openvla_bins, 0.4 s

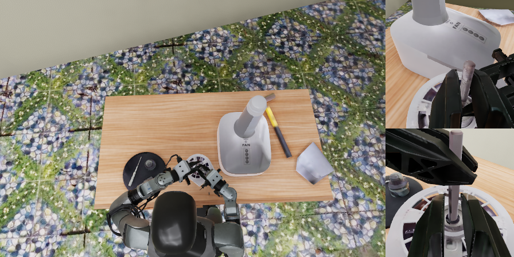R 26 165 1002, -71 -59 38, 69 -67 25, 12. L 26 150 973, 86 -33 39, 46 83 -32, 10. Camera 1169, -1 -34 -94

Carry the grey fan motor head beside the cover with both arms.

129 158 130 128 128 128 0 129 158 130 128 128 128 0
